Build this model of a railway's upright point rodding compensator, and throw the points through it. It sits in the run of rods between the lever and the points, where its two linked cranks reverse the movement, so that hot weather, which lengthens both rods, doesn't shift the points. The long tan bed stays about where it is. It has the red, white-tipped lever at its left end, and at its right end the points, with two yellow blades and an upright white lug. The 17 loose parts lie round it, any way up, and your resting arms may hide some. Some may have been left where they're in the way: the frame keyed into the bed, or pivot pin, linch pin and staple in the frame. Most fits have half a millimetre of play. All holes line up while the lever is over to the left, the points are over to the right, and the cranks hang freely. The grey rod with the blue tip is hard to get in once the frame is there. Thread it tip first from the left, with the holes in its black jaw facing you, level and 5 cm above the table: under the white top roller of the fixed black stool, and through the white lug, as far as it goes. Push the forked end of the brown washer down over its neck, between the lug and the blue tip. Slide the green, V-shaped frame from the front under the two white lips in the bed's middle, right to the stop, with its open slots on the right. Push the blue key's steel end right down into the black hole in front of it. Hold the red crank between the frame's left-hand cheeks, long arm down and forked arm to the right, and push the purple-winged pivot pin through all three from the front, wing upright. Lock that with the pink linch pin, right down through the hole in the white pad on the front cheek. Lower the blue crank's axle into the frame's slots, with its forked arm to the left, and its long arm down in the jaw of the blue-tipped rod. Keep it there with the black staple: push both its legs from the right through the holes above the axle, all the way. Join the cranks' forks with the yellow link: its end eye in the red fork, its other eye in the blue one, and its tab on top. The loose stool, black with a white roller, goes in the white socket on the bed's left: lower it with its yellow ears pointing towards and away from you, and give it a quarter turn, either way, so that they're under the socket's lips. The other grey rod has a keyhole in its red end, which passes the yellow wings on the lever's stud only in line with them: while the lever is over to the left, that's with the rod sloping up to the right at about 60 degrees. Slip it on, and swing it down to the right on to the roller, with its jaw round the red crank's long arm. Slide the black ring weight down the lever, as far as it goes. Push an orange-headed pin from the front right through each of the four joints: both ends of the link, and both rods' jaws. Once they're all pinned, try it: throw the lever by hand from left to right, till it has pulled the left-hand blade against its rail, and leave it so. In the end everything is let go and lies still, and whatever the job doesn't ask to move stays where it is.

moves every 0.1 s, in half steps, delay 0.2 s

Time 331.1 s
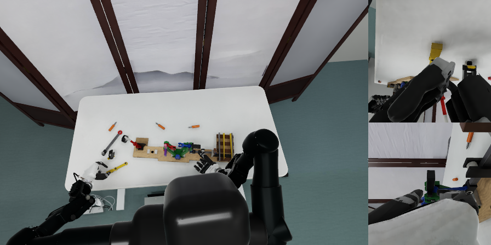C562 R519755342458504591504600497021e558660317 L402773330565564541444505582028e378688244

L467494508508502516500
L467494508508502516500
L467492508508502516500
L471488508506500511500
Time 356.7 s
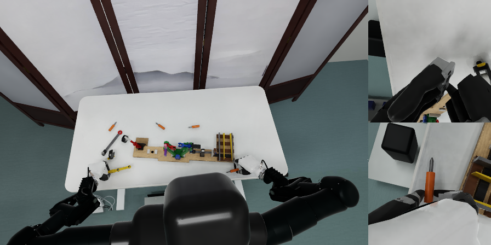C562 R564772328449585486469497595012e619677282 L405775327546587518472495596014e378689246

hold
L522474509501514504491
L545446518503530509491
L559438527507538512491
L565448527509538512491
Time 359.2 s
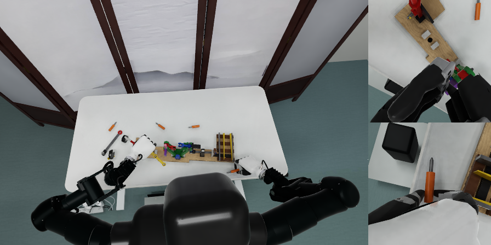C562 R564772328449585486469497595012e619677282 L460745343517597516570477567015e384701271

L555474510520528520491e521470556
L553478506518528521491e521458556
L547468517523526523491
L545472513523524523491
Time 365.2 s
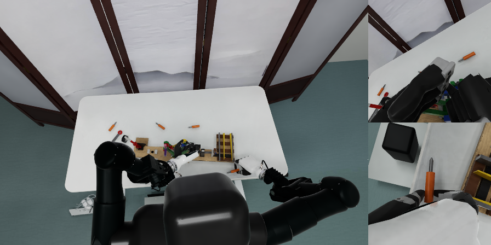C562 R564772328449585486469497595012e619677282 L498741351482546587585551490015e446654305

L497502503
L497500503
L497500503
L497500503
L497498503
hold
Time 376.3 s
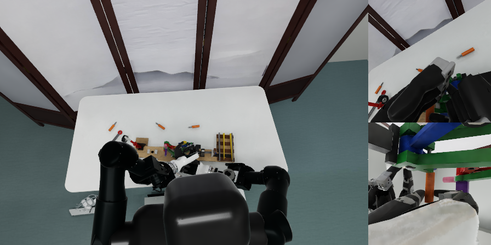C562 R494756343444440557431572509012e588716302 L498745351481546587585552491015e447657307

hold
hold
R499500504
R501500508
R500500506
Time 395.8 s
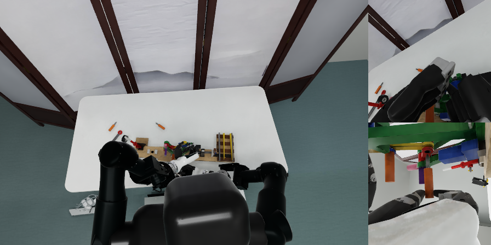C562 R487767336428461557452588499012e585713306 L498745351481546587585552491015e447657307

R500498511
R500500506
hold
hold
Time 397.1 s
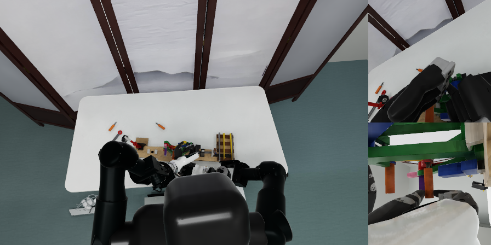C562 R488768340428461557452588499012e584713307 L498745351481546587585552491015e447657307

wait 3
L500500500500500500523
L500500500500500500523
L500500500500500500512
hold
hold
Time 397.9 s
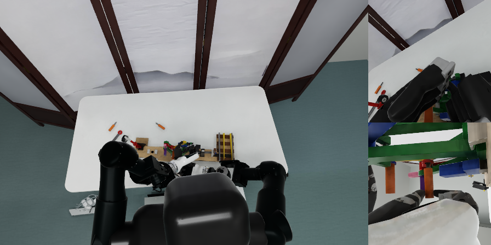C562 R487767340428461557452588499012e584713307 L498745351481546587585552491026e447657307

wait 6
R500500506
R500500511
R501500508
R498502501
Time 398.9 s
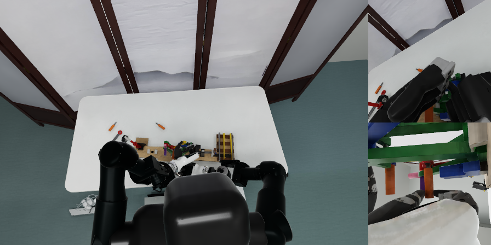C562 R488767341428461557452588499012e584713307 L498745351481546587585552491026e447657307

hold
hold
hold
R499500504
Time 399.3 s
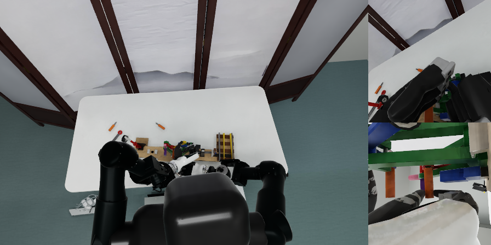C562 R488767342428461557452588500012e584713307 L498745351481546587585552491026e447657307

R500500511
R502500510
hold
hold
hold
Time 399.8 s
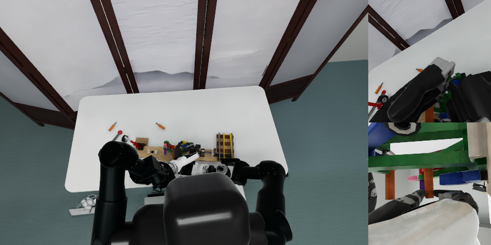C562 R488767343428461557452588499012e584712307 L498745351481546587585552491026e447657307

hold
R501500502500502500521
R500500500500500500521
R500500500500500500510
R501504496500498500505
R501504496
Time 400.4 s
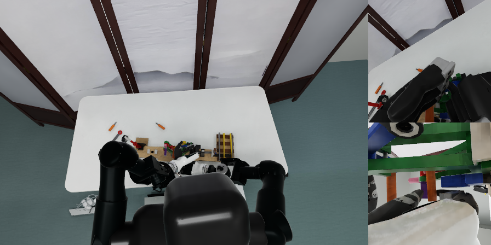C562 R488767343428461557452588500019e583712307 L498745351481546587585552491026e447657307

R501504496
R501504496
hold
hold
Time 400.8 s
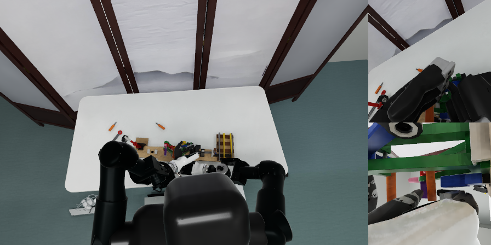C562 R488767343428460557452587500020e583713307 L498745351481546587585552491026e447657307

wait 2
R495496491 L504492501
R489494483 L511482500
R481488466 L521464499
R475486456 L527452499
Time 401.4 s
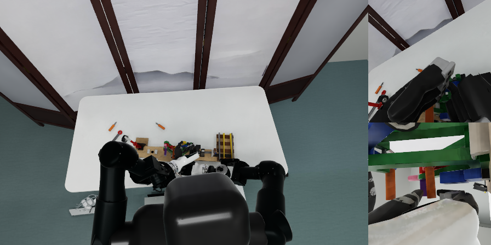C562 R487767342428460557451587499020e583713307 L498744351481546587585552491026e448656307

R485490469 L504460528501492496506
R495496491 L478474557498484490506
L466480570498478488505
L475490543499486492500
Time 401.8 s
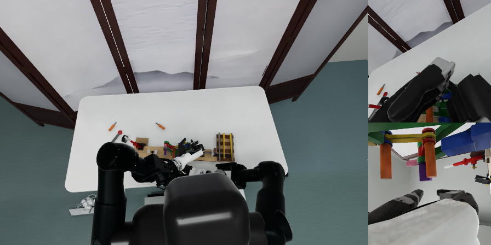C562 R483765335428460557451587499020e583713307 L501737354480548586586550493028e447652304

L469502537494486496500
L454510544488482496500
L445506554487478494500
L441508549486478492500
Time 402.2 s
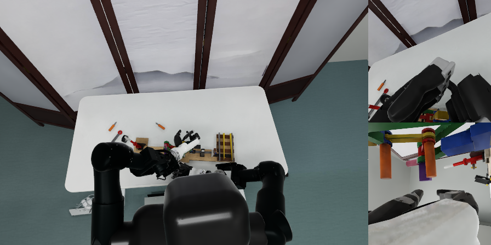C562 R483765335428460557451587499020e583713307 L494737365471553580589545502029e442653305

L438510546487478494500
L436514545487476494500e487502500
L461508527494486496500e499498498
L463504522494488496500
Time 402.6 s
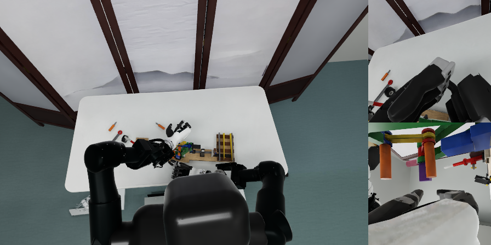C562 R483765335428460557452587499020e583713307 L482739374462562569590542512029e438653305

L450510527487484494500
L430512536487478494500
L455506523492486496500
L456508518492488495500
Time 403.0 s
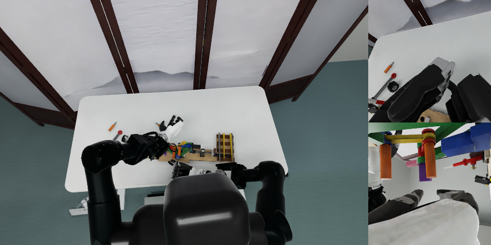C562 R483765335428460557452587499020e583713307 L475741378458567561590540517029e436654305

L442514521487484494500
L424516526487478494500
L452508515492486495500
L451510512492488495500
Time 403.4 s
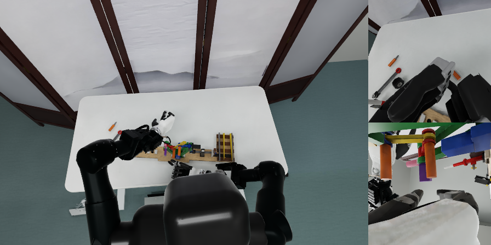C562 R483765335428460557452587499020e583713307 L465743382455573551589539524030e431655306

L438514512486484492500
L424516513485480493500
L450510510492486495500
L450512503492488495500
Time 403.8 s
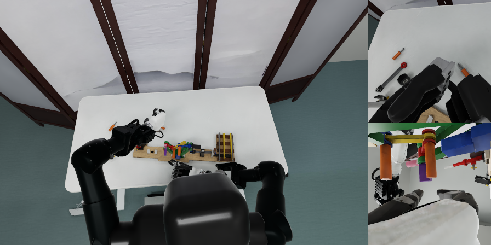C562 R483765335428460557452587499020e583713307 L454745385453579540588537530030e427657306

L438516499486484492500
L422518501486480490500
L449512502492488495500
L449514495492488495500
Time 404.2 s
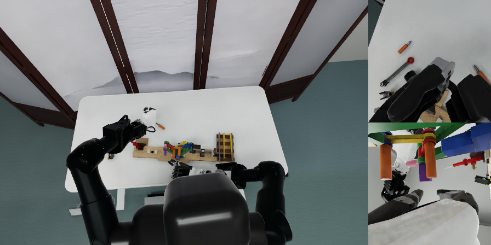C562 R483765335428460557452587499020e583713307 L442748385454585527586535537030e421659305

L441518490486486490500
L423520488485482488500
L449512493492488495500
L451516484489488493500
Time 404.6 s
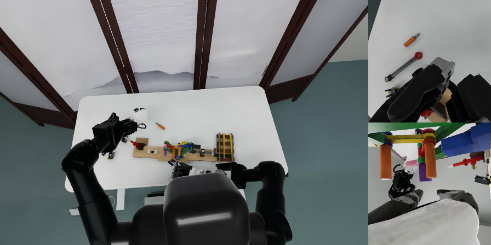C562 R483765335428460557452587499020e583713307 L431751384457589515585534541030e417662304

L446522475486486490500
L432524472485482488500
L457516482491490493500
L461518476491490493500
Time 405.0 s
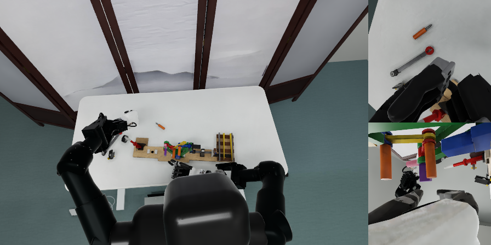C562 R483765335428460557452587499020e583713307 L421755379462592503583533546030e412664303

L456526463485488488500
L444530457483486487500
L465518474491490493500
L465518474492488496500
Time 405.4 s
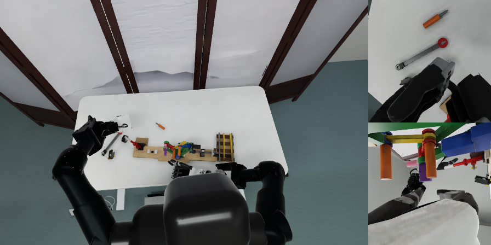C562 R483765335428460557452587499020e583713307 L415759374467594493582532548030e408667301

L459526464490486495500
L451530458490484495500
L464520471492488496500
L474518475496490499500
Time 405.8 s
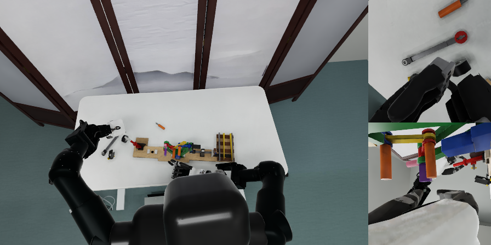C562 R483765335428460557452587499020e583713307 L406764367473595483578532554030e404669299

L477520479496492501500
L478520476494492502500
L482516481496492501500
L486514486498494501500
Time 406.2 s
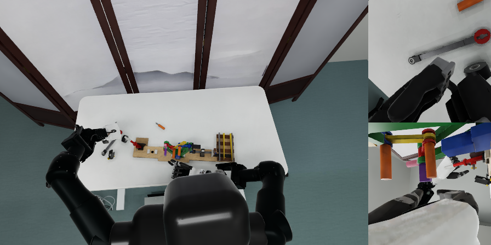C562 R483765335428460557452587499020e583713307 L402767362473594478575534557030e402670298

L489512487498496501500
L489510487496496501500
L490508489
L490508489498496501500
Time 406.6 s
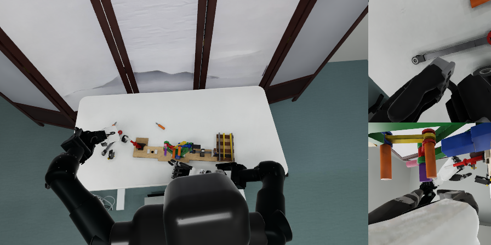C562 R483765335428460557452587499020e583713307 L401769360473594477573535559030e401671298

L490508489
L493506492498496501500
L494504496
L497502499
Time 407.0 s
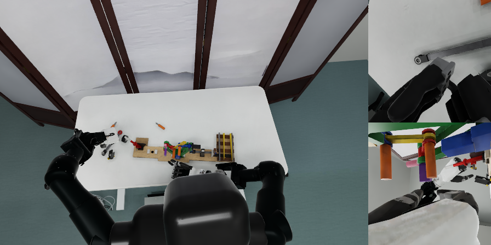C562 R483765335428460557452587499020e583713307 L399771359473593475571537560030e401671297

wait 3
L503504490
L506508483
L508508480
L505506485
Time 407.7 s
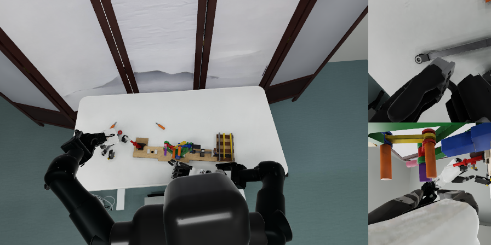C562 R483765335428460557452587499021e583713307 L400772357473593474571537560030e401671297

L504502492
L502502493
L503504490
L503504490
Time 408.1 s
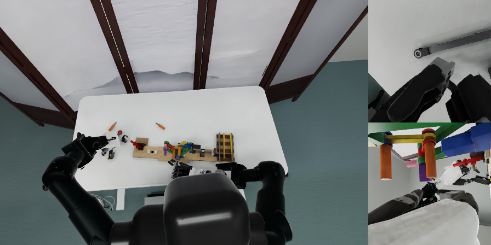C562 R483765335428460557452587499021e583713307 L401774354474593474571537560030e400670296

L503502490
L503502490
L505504490
L502500495
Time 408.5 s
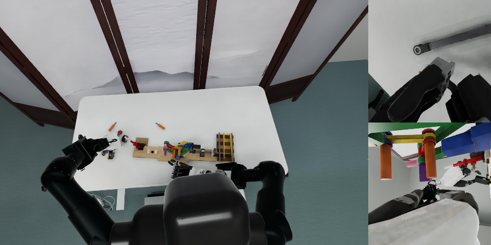C562 R483765335428460557452587499021e583713307 L402775352473593474571537560030e399670296

hold
L496496501
hold
hold
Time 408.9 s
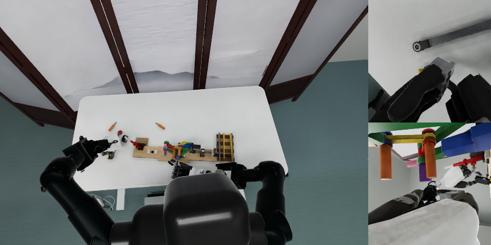C562 R483765335428460557452587499021e583713307 L403775351474593474571537560030e399670295

hold
L500500500500500500467
L500500500500500500467
L500500500500500500487
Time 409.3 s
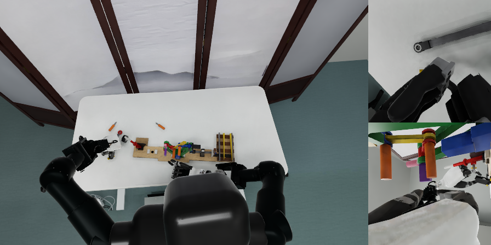C562 R483765335428460557452587499021e583713307 L402775351473593474571537560018e399669295

L500500500500500500487
L500500500500500500487
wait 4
L500482500
L500466500
L499456504
L499454503
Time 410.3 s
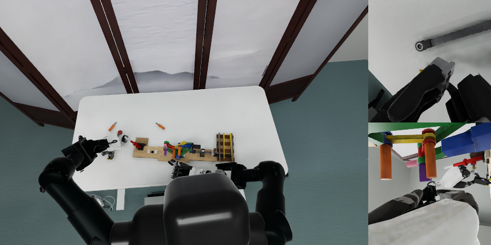C562 R483765335428460557452587499021e583713307 L402773351473593474571537560018e399668295

L501472502
L501488504
hold
hold
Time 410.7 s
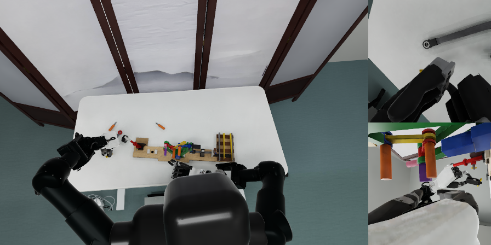C562 R483765335428460557452587499021e583713307 L402767351473593474571537560018e398663291

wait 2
L526474471
L552450445
L564446455503500497490
L563456475506498498490
L562464477506496498490
